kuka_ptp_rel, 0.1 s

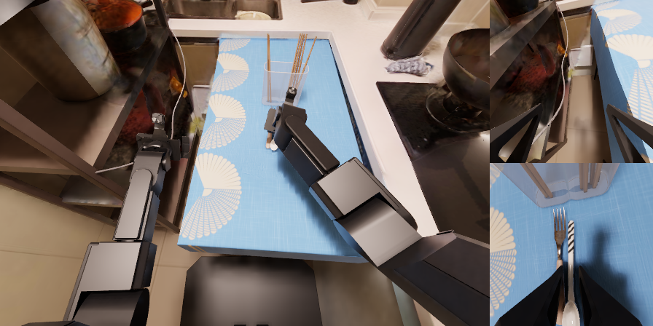R joints -30 2 34 -70 -27 -43 56, 659 -86 21, 52 3 -85, -21 -96 -16, 25. L joints 6 -8 0 86 0 0 -33, 609 272 26, 85 9 -52, 1 -99 -14, 99. Torso joints 53. Base. Camera 218 26 540, 50 0 -86, 0 -100 0

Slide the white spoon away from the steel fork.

R: PTP_REL {A1 0.00, A2 0.00, A3 0.00, A4 0.00, A5 -0.09, A6 0.12, A7 -0.03}
R: GRIP(0.0)
